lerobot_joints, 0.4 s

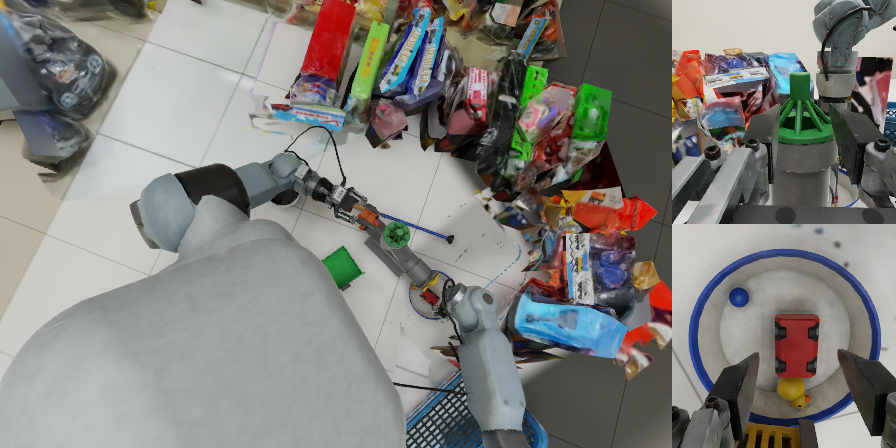R joints -16 47 -60 91 161 30 57, 355 -184 83, 1 0 -100, -92 -38 -1, 53. L joints -89 70 145 -85 -31 -34 72, 285 107 287, 47 -87 12, -88 -48 0, 33. Camera 109 29 1191, 8 14 -99, 86 -51 0
{"right_j1.pos": -16.3, "right_j2.pos": 47.1, "right_j3.pos": -60.4, "right_j4.pos": 91.1, "right_j5.pos": 160.6, "right_j6.pos": 30.5, "right_j7.pos": 56.7, "right_grip.pos": 53, "left_j1.pos": -89.0, "left_j2.pos": 69.6, "left_j3.pos": 145.2, "left_j4.pos": -85.5, "left_j5.pos": -31.0, "left_j6.pos": -34.3, "left_j7.pos": 71.9, "left_grip.pos": 32}

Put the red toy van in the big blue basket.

{"right_j1.pos": -19.1, "right_j2.pos": 47.6, "right_j3.pos": -57.2, "right_j4.pos": 89.7, "right_j5.pos": 159.7, "right_j6.pos": 31.1, "right_j7.pos": 56.9, "right_grip.pos": 54, "left_j1.pos": -89.0, "left_j2.pos": 69.6, "left_j3.pos": 145.2, "left_j4.pos": -85.5, "left_j5.pos": -31.0, "left_j6.pos": -34.3, "left_j7.pos": 71.9, "left_grip.pos": 33}
